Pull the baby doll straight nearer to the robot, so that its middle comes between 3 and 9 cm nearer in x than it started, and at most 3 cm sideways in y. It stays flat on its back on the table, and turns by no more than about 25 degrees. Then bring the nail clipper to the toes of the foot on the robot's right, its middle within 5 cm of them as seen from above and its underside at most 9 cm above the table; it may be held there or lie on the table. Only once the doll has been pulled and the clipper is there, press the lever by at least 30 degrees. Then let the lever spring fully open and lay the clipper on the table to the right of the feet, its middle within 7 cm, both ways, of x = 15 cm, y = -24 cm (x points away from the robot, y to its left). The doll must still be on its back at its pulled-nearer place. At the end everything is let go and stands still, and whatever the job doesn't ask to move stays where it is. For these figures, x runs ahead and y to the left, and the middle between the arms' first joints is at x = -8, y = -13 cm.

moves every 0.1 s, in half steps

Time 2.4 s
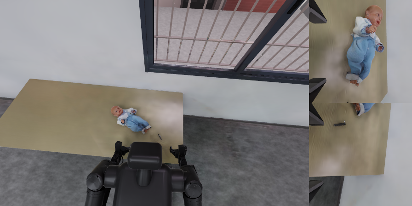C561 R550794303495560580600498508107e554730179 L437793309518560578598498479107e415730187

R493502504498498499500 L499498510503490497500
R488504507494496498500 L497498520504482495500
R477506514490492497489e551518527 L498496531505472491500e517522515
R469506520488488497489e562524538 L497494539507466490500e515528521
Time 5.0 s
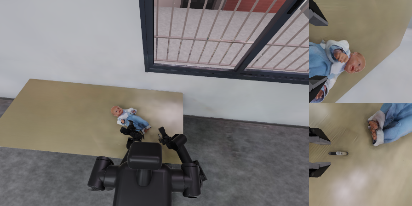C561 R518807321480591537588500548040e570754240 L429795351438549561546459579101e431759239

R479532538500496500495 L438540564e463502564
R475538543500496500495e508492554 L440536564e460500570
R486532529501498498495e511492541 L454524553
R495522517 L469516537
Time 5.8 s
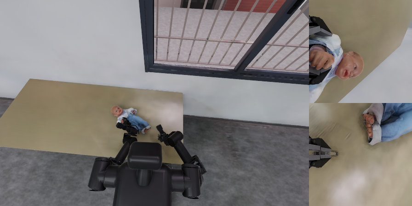C561 R514814327479591537587500549009e571753248 L417803363438549561545459579064e424759252

R500500500500500500492 L500500500500500500460
R498500499500500500492 L500500500500500500460
L500500500500500500460
L500500500500500500460
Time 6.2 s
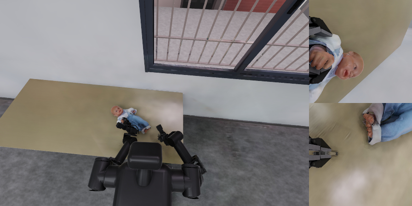C561 R514814328479591537587500549009e571753248 L417803363438549561545459579063e424759252

R500484500 L499498489
R500468500 L498494479
R492462500501498502492 L496496462
R482466497501494502492e512492518 L496498449e458496474
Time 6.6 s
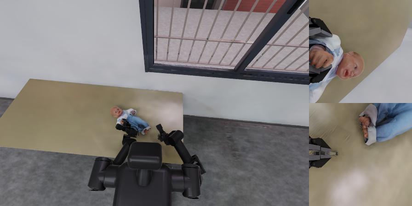C561 R513809327478591536586501551009e570753249 L417802358438549561545459579061e422759248

R483480495500484500492e536480535 L495500443500500500460e452494470
R491490502501476498492 L497500445499502502460
R492496500502474499492 L500502456500500500460
R488498499502474499492 L500504465
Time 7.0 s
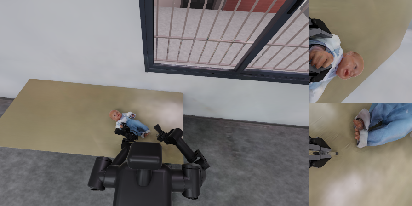C561 R510807325472591532577501564009e578748256 L416802349438549561545458579060e416758243

R485500494501470498492e545460548 L499504481500500500533
R483500495502470499492e541456553 L501504490498500499534
R488502497502472499492 L508500488498500499537e489498501
R485504496501472498492 L515494483500500500519e490498497
